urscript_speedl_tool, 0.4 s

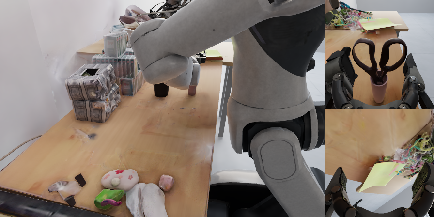R 22 231 1231, -19 92 35, -55 -39 74, 116. L 141 285 976, 25 -1 97, 97 -3 -25, 83. Camera 484, 0 50 87, 100 -1 0

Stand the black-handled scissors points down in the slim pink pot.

speedl(in_tool([0.000, 0.000, 0.000, 0.00, 0.00, 0.00]), a=5) # right
rq_move(9) # right
speedl(in_tool([-0.003, -0.001, 0.002, 0.00, 0.00, 0.00]), a=5) # left
rq_move(165) # left
